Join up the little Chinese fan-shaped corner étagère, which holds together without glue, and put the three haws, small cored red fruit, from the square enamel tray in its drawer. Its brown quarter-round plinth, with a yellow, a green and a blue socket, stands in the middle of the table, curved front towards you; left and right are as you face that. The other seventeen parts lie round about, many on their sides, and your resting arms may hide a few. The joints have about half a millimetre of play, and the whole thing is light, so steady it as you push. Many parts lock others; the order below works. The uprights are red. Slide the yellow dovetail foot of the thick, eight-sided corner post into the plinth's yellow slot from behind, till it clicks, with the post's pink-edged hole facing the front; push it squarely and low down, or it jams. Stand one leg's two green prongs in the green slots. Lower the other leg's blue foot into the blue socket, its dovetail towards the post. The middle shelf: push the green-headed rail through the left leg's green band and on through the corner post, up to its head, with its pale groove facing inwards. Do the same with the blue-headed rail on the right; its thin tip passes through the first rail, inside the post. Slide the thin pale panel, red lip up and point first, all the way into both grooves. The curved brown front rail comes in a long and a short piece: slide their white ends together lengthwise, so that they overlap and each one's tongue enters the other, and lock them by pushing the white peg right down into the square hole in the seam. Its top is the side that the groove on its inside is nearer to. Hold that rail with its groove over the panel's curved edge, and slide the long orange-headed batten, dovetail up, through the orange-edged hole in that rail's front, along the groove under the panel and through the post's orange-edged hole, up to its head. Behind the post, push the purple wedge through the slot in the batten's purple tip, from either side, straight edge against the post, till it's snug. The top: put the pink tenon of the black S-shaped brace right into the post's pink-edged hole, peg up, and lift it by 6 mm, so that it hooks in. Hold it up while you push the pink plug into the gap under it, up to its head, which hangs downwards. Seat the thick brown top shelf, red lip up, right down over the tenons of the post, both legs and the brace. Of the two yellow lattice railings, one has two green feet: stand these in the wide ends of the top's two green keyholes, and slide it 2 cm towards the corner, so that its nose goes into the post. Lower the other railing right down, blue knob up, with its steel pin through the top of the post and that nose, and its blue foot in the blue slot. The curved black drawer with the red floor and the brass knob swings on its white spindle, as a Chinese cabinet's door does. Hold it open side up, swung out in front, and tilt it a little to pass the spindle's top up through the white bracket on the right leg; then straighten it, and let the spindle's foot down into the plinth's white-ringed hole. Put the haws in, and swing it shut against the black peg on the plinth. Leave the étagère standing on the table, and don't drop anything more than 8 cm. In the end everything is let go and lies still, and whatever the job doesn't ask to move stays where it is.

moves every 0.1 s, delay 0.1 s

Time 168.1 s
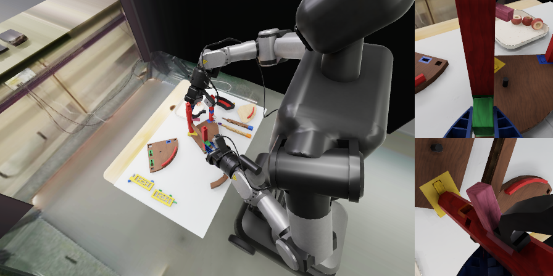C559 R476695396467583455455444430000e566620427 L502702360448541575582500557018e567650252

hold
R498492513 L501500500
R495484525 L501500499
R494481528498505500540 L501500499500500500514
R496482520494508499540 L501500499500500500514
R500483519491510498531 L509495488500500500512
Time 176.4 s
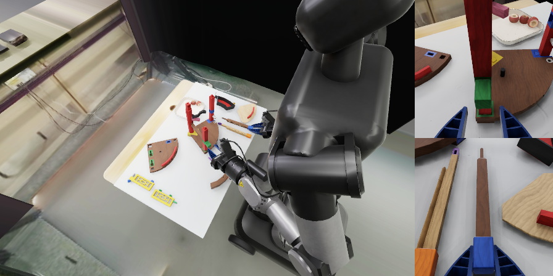C559 R562727398423552536542501591018e653634388 L507698353448541575582500557031e573644246

R500500500500500500484
hold
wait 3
R501489501 L490499491502500501469
R501478501 L481497482505501502469
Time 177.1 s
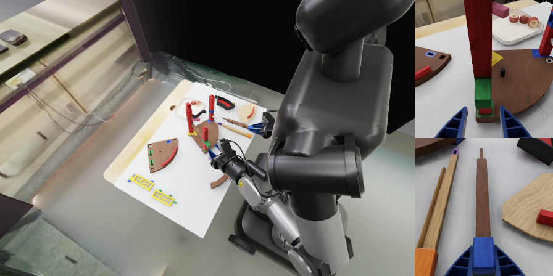C559 R562726398423552535542501591018e654633388 L507698352448540576583499556024e572644246

R495477504 L471497485503501499483
R490482507500499500490 L466496495500501495500
R487484510 L463489503500501495500
R484481515501496501490 L466489510499502493500
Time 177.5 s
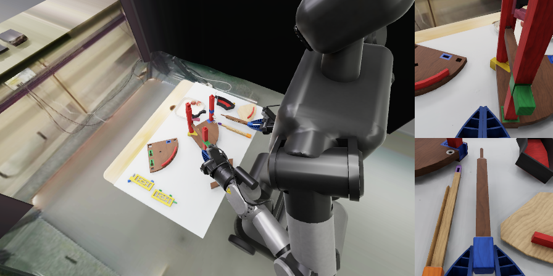C559 R560719400423553535541501591018e657629389 L495697347451540577583494556000e558643240

R480477518500494501490 L468491515497502490500
R479476521501494501490 L469489518496502490500
R477476523501492501490 L475490518496502490500
R478478524501490501490 L479492519496502489500
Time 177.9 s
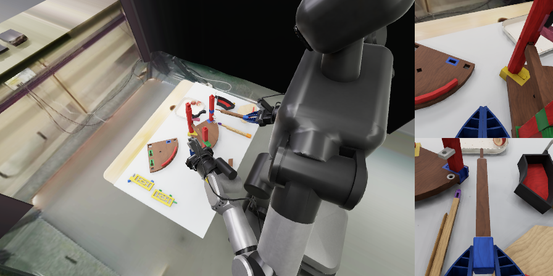C559 R553711406420553528534501594018e657626396 L483694352459550576582484556000e531640239

R478477526502489501490e493487538 L480493518496502489500
R480479526501487501490 L481494518495502489500
R481479528501486501490 L482495519494501488500
R486484525502488500490 L486495516495501490500
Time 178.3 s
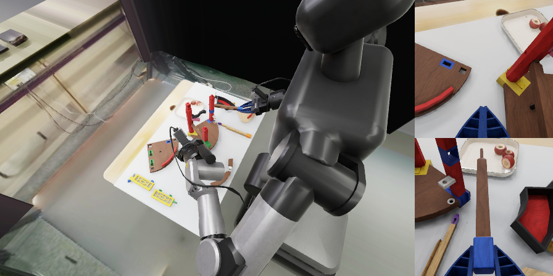C559 R545703416416552514518502598018e655621410 L476693359471562573578472555000e510632246

R488485526502486500490 L487495518494501488500e462475526
R488485529501483500490 L488498520493501484500
R491485537502483501490 L486494524493501485500
R494487535501484501490e488518499 L490496522492501484500
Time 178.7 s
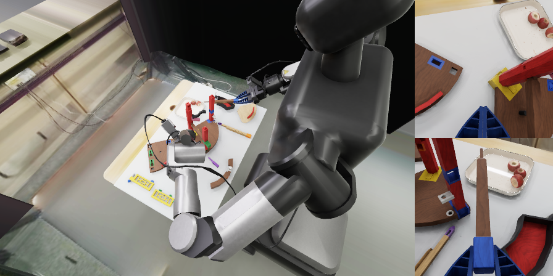C559 R540698425415553494494501600018e652618417 L472692366486573567572461558000e495623258

R497489534501484501490 L496497524492501483500
R498491532501483501490 L497498524492500483500
R503495528501483501490 L501499523492501483500
R506497527501483501490 L502500521492500483500
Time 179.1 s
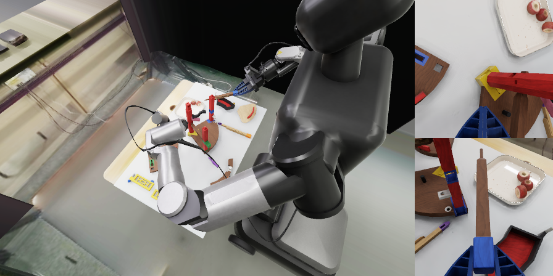C559 R540694435419552472468501595018e644623421 L470692374506582557562452562000e488619275

R512504520501483500490 L504499522493500483500
R516509515501483500490 L506500522493500483500
R515513502500489500490 L506500518494499487500
R509512496500496500490 L505499513496499491500
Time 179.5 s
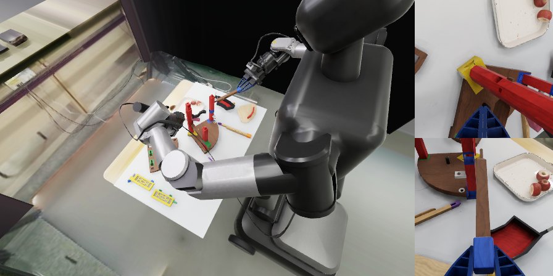C559 R546696441428552454446500584018e633626428 L472693381527584548549445568000e489619295

R509512489 L504499508497500494500
R507509493500498500490 L503499506499500496500
R502506495 L504500507
R497503497 L506502506
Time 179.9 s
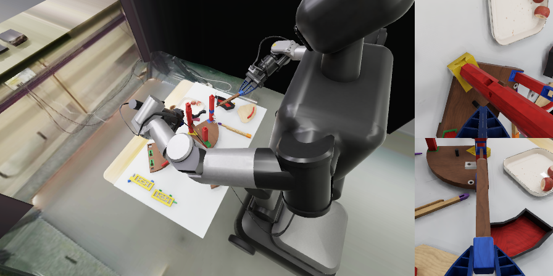C559 R549700439430552451443500582018e631627428 L474693384533583545545444570000e491617305

R496502497 L507502507
R496502497 L506503506
R496502498 L506504504
R497502498 L505504504
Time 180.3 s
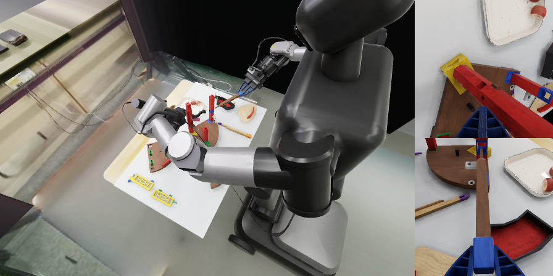C559 R548701438430552451442500582018e631628428 L476694387533582546545443569000e492618307

R497502498 L505504504
R498502498 L505503503
R498500499e500497503 L502502501
Re500496503 L502501500
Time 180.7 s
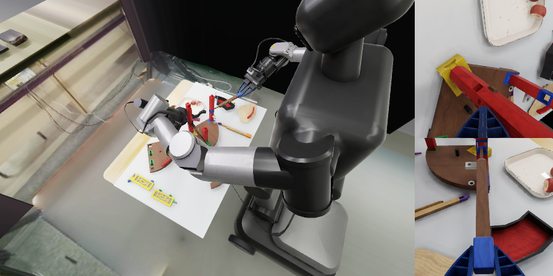C559 R547702437430551451443500582018e630628427 L477695388533582546544443569000e492618308

hold
hold
hold
hold
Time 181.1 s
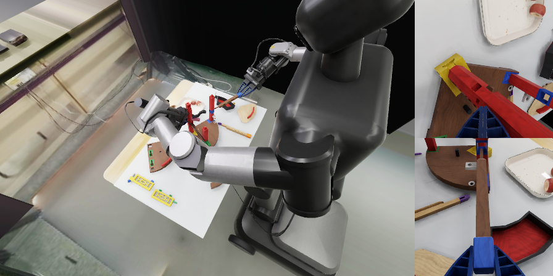C559 R547702437430552451443500582018e630627428 L477695388533582546545443569000e492619307

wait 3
R498500499
R496500498
R495500496
R495500495
R495501495
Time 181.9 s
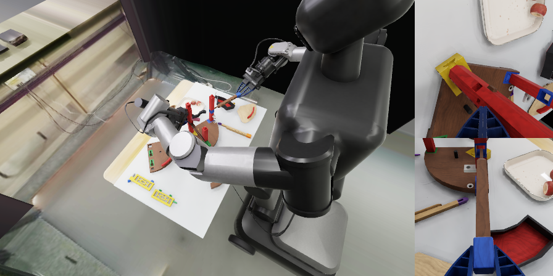C559 R545701436430552451443499582018e630627428 L477695388533582546545444569000e492619307

R495501495
R494501494
R496500496
R499501497
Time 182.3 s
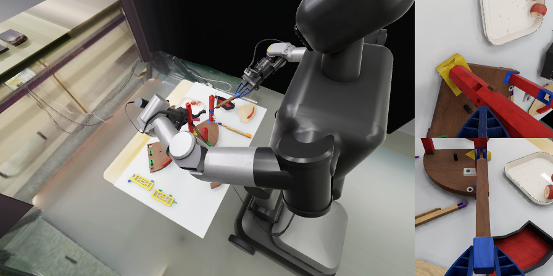C559 R543701435430552451442499582018e630628428 L477695388533582546545444569000e492619307

hold
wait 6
R494500496
R489500492
R490500492
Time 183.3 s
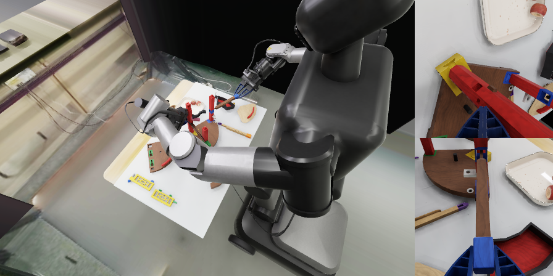C559 R541702433430552451443500582018e630628428 L477695388533582546545444569000e492619307

R492499494
R492499495
R492499495
R495500497
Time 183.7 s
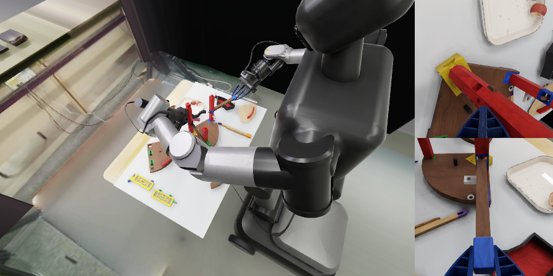C559 R538702431430552451443500582018e629629428 L477695388533582546545444569000e492619307

R496499498
R494499497
R493499496
R494499496
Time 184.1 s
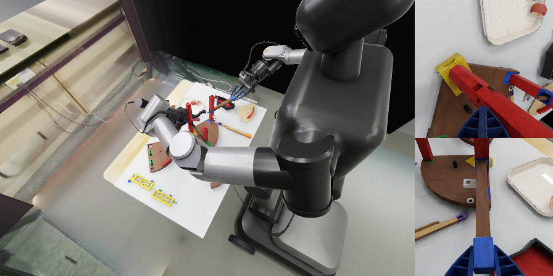C559 R536702430430552451443500582018e629629427 L477695388533583546545444569000e492619307

R496500498
R498500499
hold
hold
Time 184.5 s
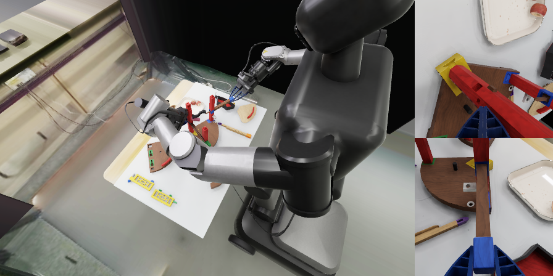C559 R535701429430552451442500582018e628629427 L477695388533583546545444569000e492619307

hold
R492500495
R484500490
R481500486
R481499486
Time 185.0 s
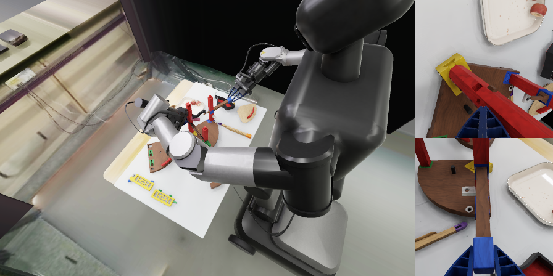C559 R531702426430552451443500582018e627630427 L477695388533583546545444569000e492619307

R488499491
R489499492
R488499492
R487499490
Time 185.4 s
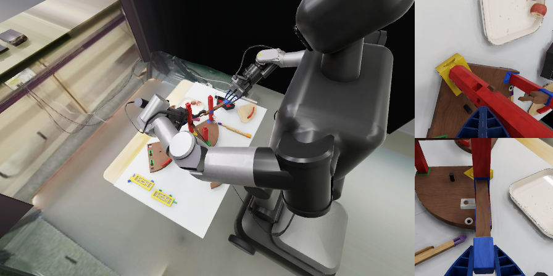C559 R526702423430552451443500582018e625631427 L477695388533583546545444569000e492619307

R492499494
R494499496
R493499496
R492499495
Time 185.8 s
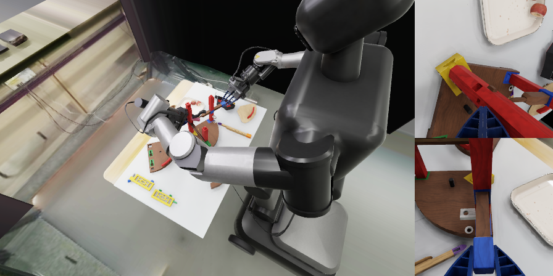C559 R523702420430552451443500582018e624632427 L477695388533583546545444569000e492619307

R493499495
R494499496
R494499495
R495499497
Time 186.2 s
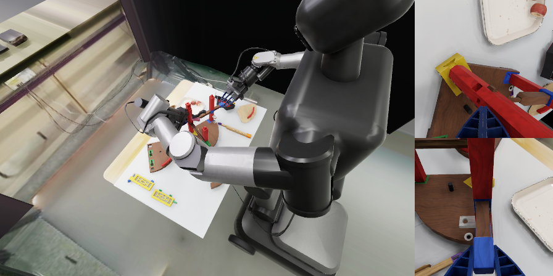C559 R520702419430552451443500582018e623632427 L477695388533583546545444569000e492619307

R497499498
hold
hold
hold
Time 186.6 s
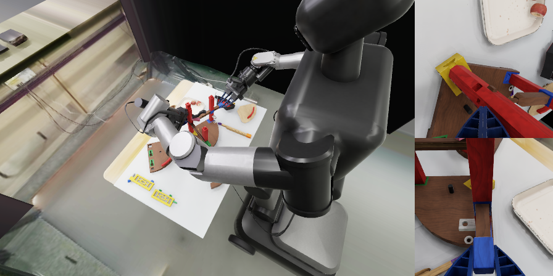C559 R520702418430552451443500582018e622633427 L477695388533583546545444569000e492619307

R498500500
R497500500
R495500498
R494501497
R496500497
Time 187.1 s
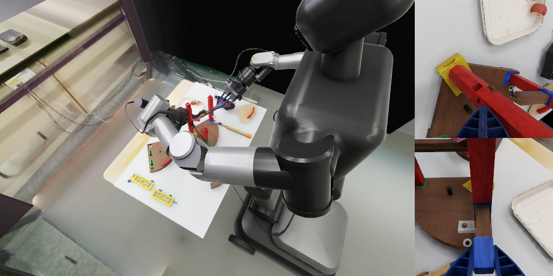C559 R518702418430552451443500582018e621633427 L477695388533583546545444569000e492619307

R497500497
R495500496
R496500497
hold
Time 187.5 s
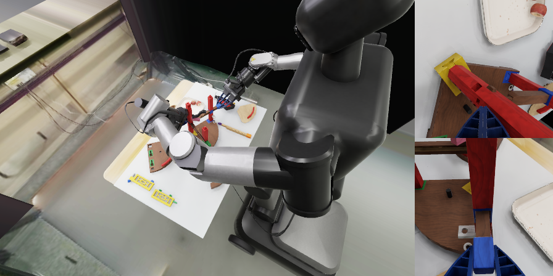C559 R516702417430552451443500582018e620633427 L477695388533583546545444570000e492619307

hold
hold
hold
R496500497
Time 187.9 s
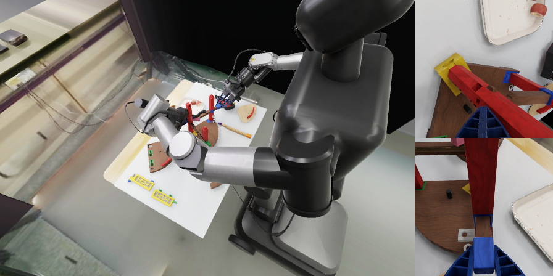C559 R516702416430552451443500582018e620633427 L477695388533583546545444570000e492619307

R493500495
R494500496
R495500496
R495500496
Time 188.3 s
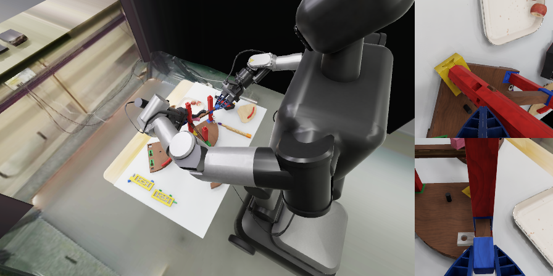C559 R514702415430552451443500582018e619634427 L477695388533583546545444570000e492619307

R494500495
R496500496
R496500497
R495500496
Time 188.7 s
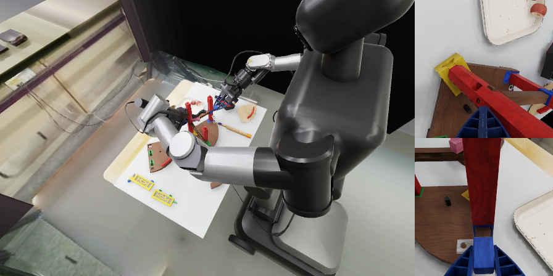C559 R512702414430552451443500582018e618634427 L477695388533583546545444570000e492619307

R496500497
R498500499
hold
hold
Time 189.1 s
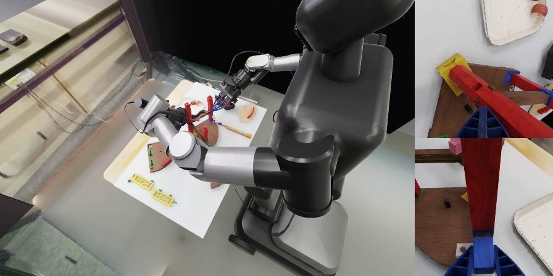C559 R511702413430552451442499582018e617634427 L477695387533583546545444570000e492618307

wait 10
L490493492
R499499499 L481486483
L480489486
L489496494
L497499498
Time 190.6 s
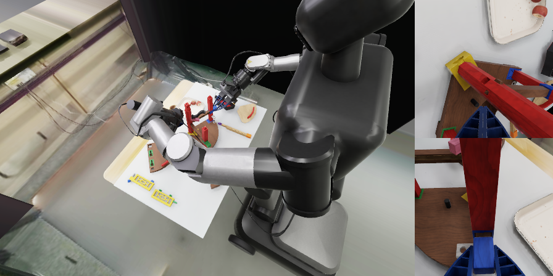C559 R511702413430552451442500582018e617634427 L473692384534582546544443569000e491617305

R500500500 L497499498
R501500501 L495500497
R501500501500500500514 L495500497
R501500501500500500514 L495500497
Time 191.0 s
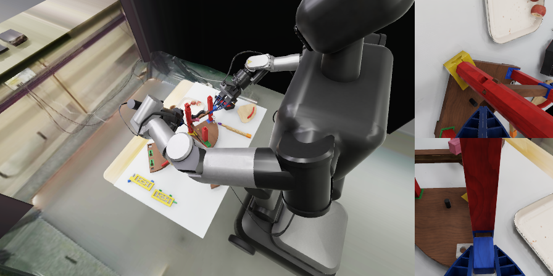C559 R511702413430552451442500582018e617634427 L474692384534582546544443569000e491617305

R501500501500500500512 L496500497
L496500497
L495500497
L495500497
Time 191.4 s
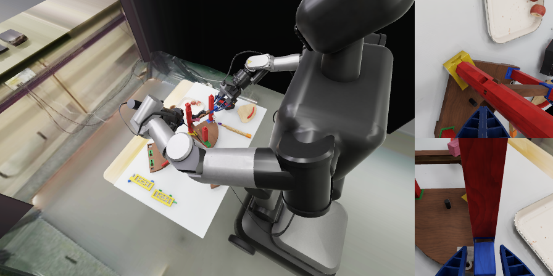C559 R511702413430552451442500582031e617634427 L474692384534582546545443569000e491617305

L495500497
R511493508 L496500498
R522486515 L496500498
R520488515 L496500498
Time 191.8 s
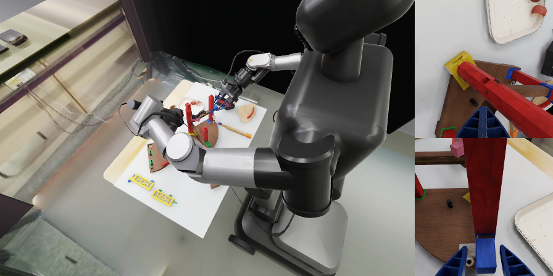C559 R514700414430551451442500582031e619633428 L473692384534582546544443569000e491617305

R512494509504497500540 L496500498
R508496504507493500540 L496499498
R510496505510489500540 L496499498
R512495505513486501538 L496499498
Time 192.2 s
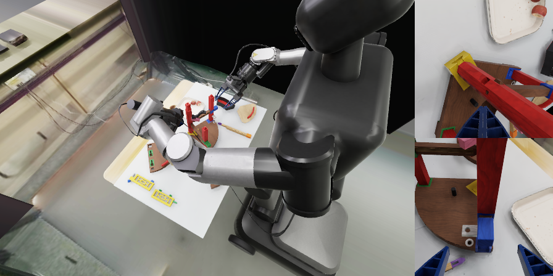C559 R519697418433555450437495578071e623629430 L473692384534582546544443569000e491617305

R514496506513486501525 L496500498
R515496505513486500510 L496500498
R516498504514486500500 L496499498
R517498503514485500500 L496499498
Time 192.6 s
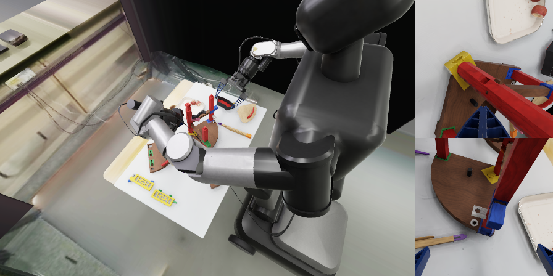C559 R525696420443564449423481561102e623624434 L473692384534582546544443569000e491617305

R520500502513486500500 L496500498
R521500502513486500500 L496500497
R522502502513486500500 L495500497
R521502502513486500500e509490502 L495500497
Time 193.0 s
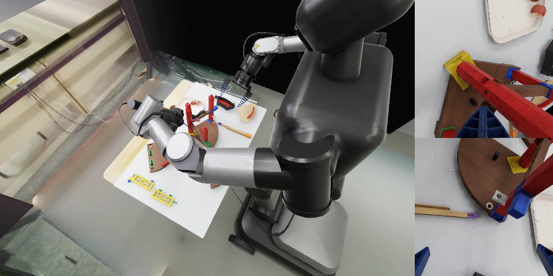C559 R533696422453573451413470539102e626618437 L474692384534582546544443569000e491617305

R522503501512486500500 L495500497
R521502500512486501500 L496500498
R523504501513486500500 L496500498
R522504500513486500500 L496499498
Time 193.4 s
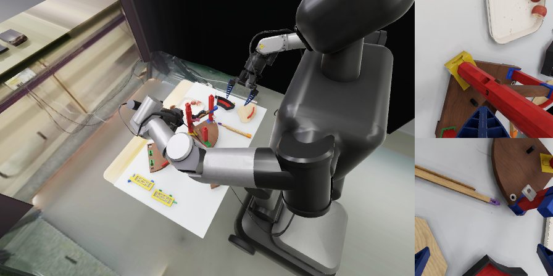C559 R542697422462582457408465515102e629613437 L473692384534582546544443569000e491617305

R522505500513486500500 L496499498
R522506499513486500500 L496499498
R522507499513486500500 L496499498
R522507498513486500500 L496499498
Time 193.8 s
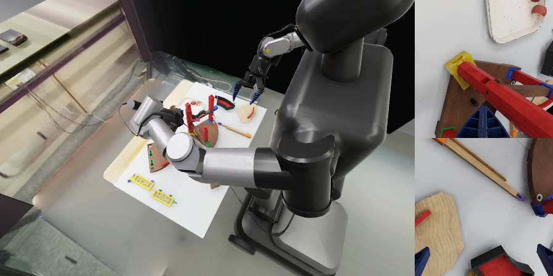C559 R550699423469589466408464489102e633607438 L474692384534582546544443569000e491617306

R521508497512485500500 L496500498
R520508497512485500500 L495500497
R518509498512486500500 L495500497
R518509497512487500500 L495500497
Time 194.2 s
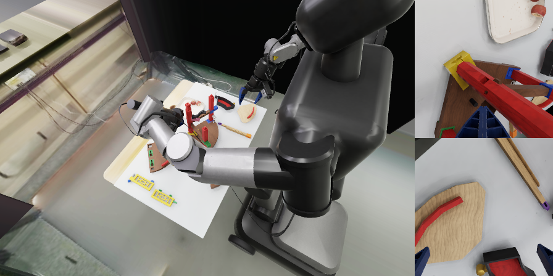C559 R558702424474594478413468463102e636603438 L474692384534582546544443569000e491617306

R516510497512486500500 L496500498
R515510496512486500500 L496500498
R514510496512486500500 L496500498
R513511494511487500500 L496500498
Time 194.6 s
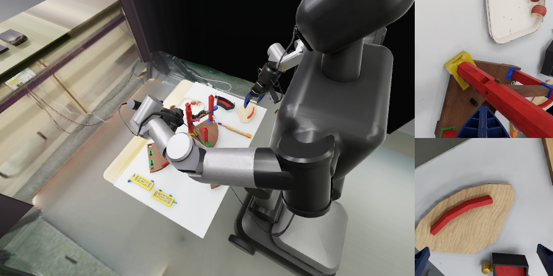C559 R564706424477597492423477440102e638603436 L473692384534582546544443569000e491617306

R510512495511487500500 L496499498
R508511496510487500500 L497499498
R505507495506492500500 L497499498
R503507497505494500500 L497500498
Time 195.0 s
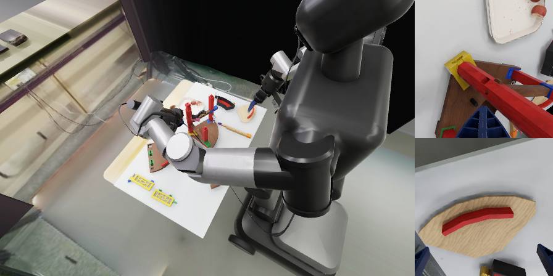C559 R567710424477597504435488425102e641607434 L473692384534582546544443569000e491617305

R501507498506493500500 L496501498
R502507497506492500500 L496501498
R501506497505494500500 L497500499
R500506498505494500500
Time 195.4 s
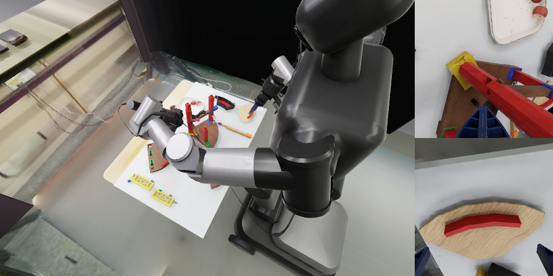C559 R568713424476596511443495418102e642610432 L473692383534582546544443569000e491617305

R499506498505494500500 L498499499
R500505499504495500500 L498500499
R500503499502498500500 L498500499
Re503503496 L497500498
